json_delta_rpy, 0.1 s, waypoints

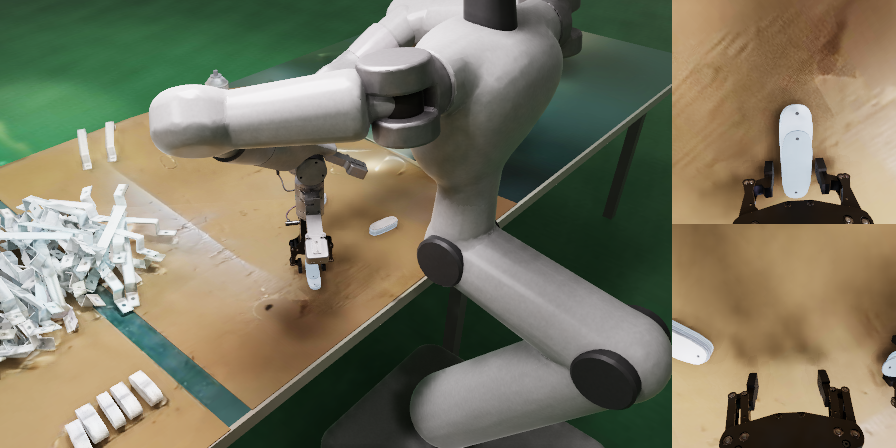R 357 81 40, 0 -1 -100, -79 62 0, 61. L 257 157 13, 0 -1 -100, 61 79 0, 42. Camera -499 892 876, 55 -59 -58, -73 -68 0

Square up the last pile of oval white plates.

{"right": {"position": {"x": -0.3, "y": -0.1, "z": 0.3}, "rotation": {"roll": 0.0, "pitch": 0.2, "yaw": -0.5}, "grip": 0.87}, "left": {"position": {"x": -2.1, "y": 1.8, "z": 1.5}, "rotation": {"roll": 0.1, "pitch": 0.0, "yaw": 0.1}, "grip": 0.75}}
